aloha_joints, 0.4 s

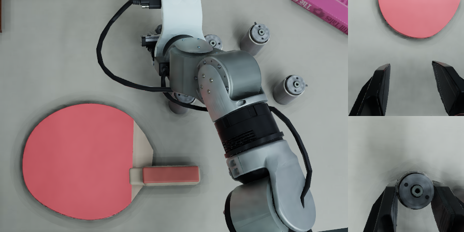R joints -74 -30 39 47 78 54 -26, 434 -123 32, 57 5 -82, 7 -100 -2, 31. L joints -77 80 -68 -21 -55 43 -43, 260 118 92, 12 -48 -87, -97 -24 0, 45. Camera 147 -3 733, 24 -17 -96, -6 -98 16
[-1.348, 1.404, -1.180, -0.358, -0.960, 0.747, -0.750, 0.56, -1.287, -0.519, 0.687, 0.819, 1.363, 0.942, -0.452, 0.39]

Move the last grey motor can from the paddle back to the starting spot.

[-1.348, 1.405, -1.180, -0.358, -0.960, 0.747, -0.750, 0.56, -1.290, -0.509, 0.692, 0.825, 1.361, 0.937, -0.461, 0.58]
